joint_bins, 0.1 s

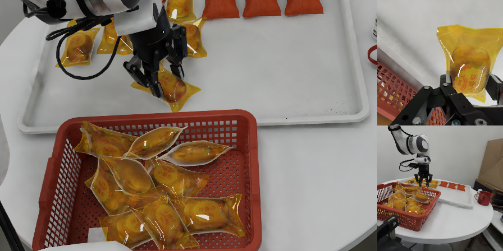R joints 28 55 -21 -93 12 134 126, 628 68 59, -13 -17 -98, 85 -53 -2, 48. Camera -97 -209 855, 61 21 -76, 19 -97 -12

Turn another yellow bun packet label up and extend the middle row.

128 127 128 127 128 130 128 24
